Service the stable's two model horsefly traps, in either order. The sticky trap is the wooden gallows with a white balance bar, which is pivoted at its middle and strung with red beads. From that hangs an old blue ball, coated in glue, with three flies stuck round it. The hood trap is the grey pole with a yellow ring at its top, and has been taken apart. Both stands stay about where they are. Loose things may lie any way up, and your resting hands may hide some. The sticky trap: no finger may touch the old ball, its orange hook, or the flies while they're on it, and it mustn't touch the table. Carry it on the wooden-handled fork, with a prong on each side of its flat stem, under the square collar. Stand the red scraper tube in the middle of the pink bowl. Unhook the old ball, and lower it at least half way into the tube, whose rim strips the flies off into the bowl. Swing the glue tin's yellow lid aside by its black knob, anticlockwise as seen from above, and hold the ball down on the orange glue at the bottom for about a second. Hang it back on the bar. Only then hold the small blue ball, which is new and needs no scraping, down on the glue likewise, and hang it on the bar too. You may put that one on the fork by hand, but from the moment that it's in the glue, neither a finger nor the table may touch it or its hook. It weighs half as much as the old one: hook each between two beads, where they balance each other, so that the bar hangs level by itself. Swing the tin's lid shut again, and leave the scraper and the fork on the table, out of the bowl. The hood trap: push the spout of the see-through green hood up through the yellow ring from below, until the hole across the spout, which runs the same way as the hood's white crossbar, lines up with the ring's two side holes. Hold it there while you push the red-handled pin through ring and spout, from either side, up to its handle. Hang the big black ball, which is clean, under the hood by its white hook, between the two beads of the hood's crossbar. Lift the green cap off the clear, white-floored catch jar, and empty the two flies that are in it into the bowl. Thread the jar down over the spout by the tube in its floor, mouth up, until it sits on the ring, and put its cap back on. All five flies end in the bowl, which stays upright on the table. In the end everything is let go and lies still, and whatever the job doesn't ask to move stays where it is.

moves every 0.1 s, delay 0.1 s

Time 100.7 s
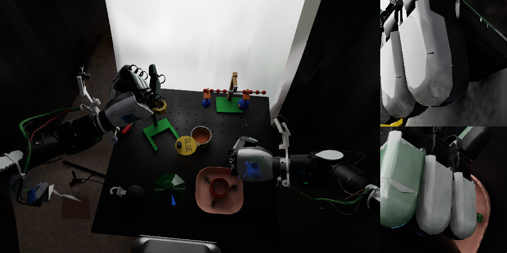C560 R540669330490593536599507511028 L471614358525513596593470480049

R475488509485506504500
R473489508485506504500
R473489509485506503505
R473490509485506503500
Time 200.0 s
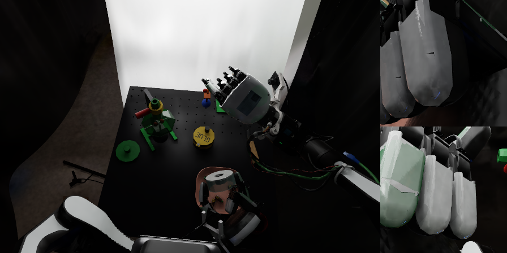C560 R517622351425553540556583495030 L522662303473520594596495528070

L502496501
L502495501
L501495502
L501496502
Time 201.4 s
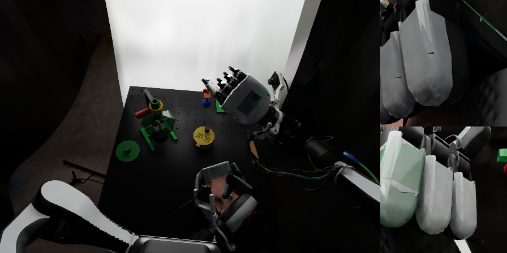C560 R517622351425553540556583495030 L518655309477544586595492530070

L477471521484498493490
L476471520484498492490
L475471519484497491490
L474471518485496491490
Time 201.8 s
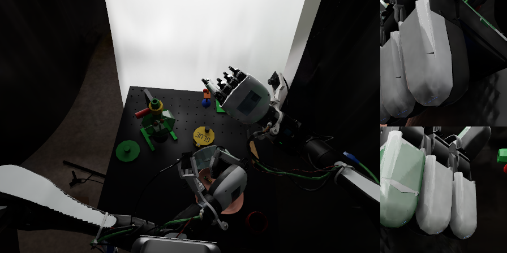C560 R517622351425553540556583495030 L511646315482571569593490534070

L473472517485495490490
L473473516485495489490
L473474517486495489490
L473475517487494488490
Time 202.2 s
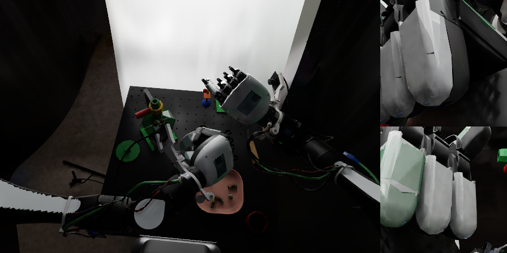C560 R517622351425553540556583495030 L503638320490587549590486542070

L474477516487493487490
L475478516487493486490
L477479516488492485490
L478480516489491485490
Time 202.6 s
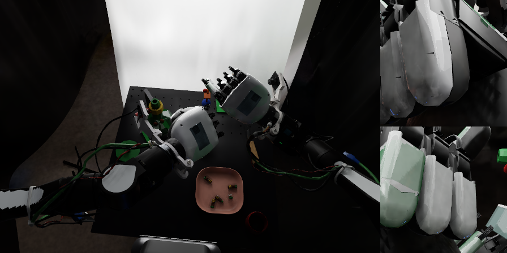C560 R517622351425553540556583495030 L496631324505595530583479552070

L480482515488491486490
L483483515488491486490
L485483516488491485490
L486484516488491485490
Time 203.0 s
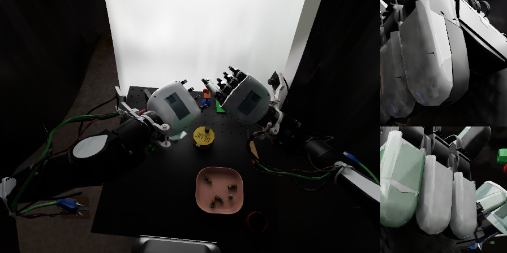C560 R517622351425553540556583495030 L491625328520597514572475565070

L486486516488490486490
L487486516488489486490
L488487515488489487490
L489488515487490487490
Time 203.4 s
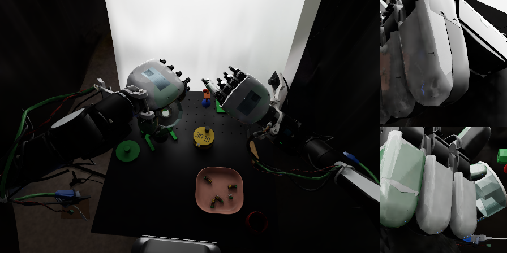C560 R517622351425553540556583495030 L487621333535594502560476577070

L491490515486490487490
L491491516486490488490
L491494515486491489490
L492496514486491489490
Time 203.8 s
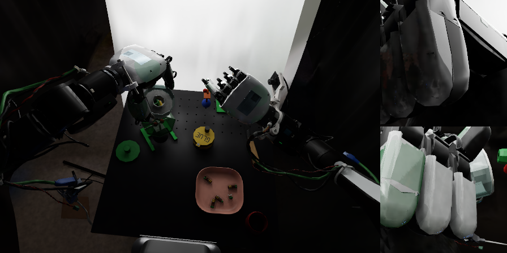C560 R517622351425553540556583495030 L483618338551586490545484588070

L495498510491494493490
L496500509492495495490
L497501507491495494490
L498501507491495494490
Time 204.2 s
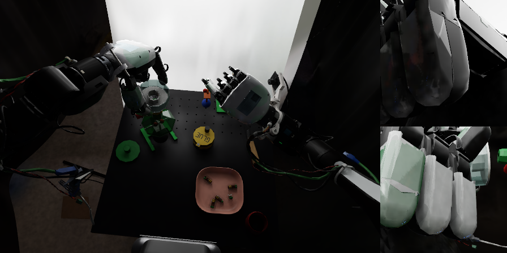C560 R517622351425553540556583495030 L480618342560578482535494593070

L498500506494496495490
L500502504496497496490
L501505502496498497490
L500507502496499497490
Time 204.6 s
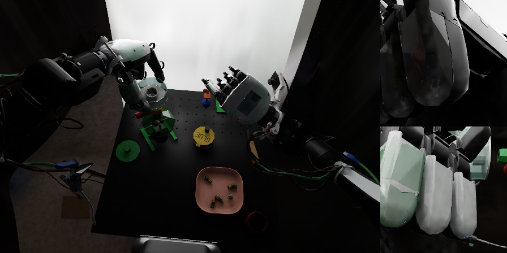C560 R517622351425553540556583495030 L479618344564575481530498595070

L500506502496499497490
L500503502498499498490
hold
L503500499
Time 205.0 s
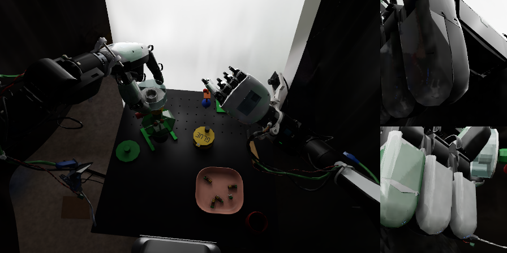C560 R517622351425553540556583495030 L478620344566573479529502596070

L503500499
L502500499
hold
hold
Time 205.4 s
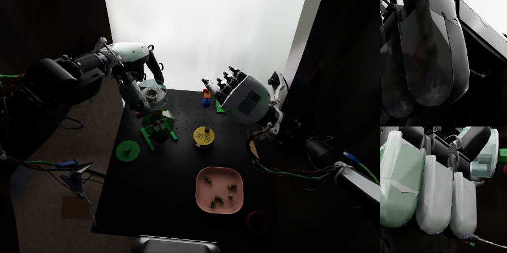C560 R517622351425553540556583495030 L478620344566572479529501596070

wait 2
L502501499500499499490
L504502498500498498490
L502505498
L500508498
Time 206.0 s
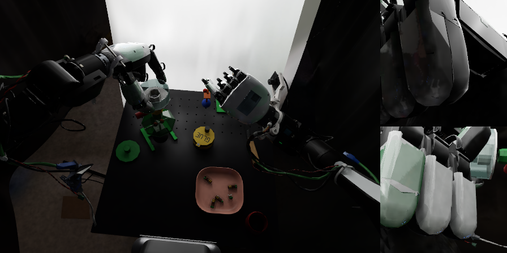C560 R517622351425553540556583495030 L481620344568570480528500596070

L498509500
L497509500
L498508500
L499508500
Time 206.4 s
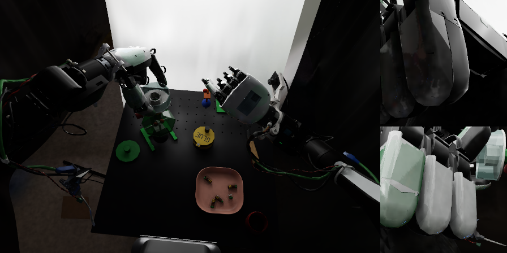C560 R517622351425553540556583495030 L480623344568570480528500596070

L499508499
L500507499
L500505500
L499502500
